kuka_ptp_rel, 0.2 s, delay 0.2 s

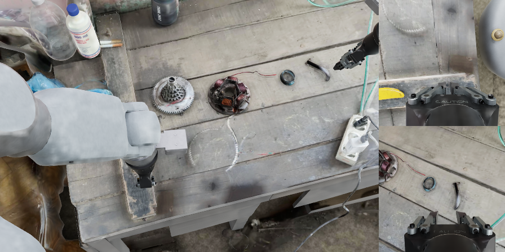R joints 50 48 -130 63 104 -24 -28, 603 -418 133, 27 14 -95, 46 -89 0, 37. L joints -51 -78 124 -96 -75 25 19, 421 117 67, -1 0 -100, -100 9 1, 10. Camera 111 87 1006, 42 -9 -90, -22 -98 0

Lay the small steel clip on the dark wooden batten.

R: GRIP(37.3)
L: PTP_REL {A1 0.80, A2 0.34, A3 0.64, A4 1.29, A5 0.91, A6 -1.01, A7 0.37}
L: GRIP(0.0)
